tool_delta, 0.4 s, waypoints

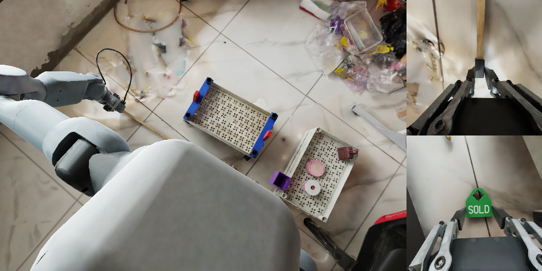R 96 1162 11, -22 94 26, 77 0 64, 60. L -433 1158 329, 1 100 -1, -53 0 -85, 20. Camera 1181, 0 99 16, 100 0 0

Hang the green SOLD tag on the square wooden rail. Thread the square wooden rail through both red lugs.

R533508446497509484464 L478463448496502505480
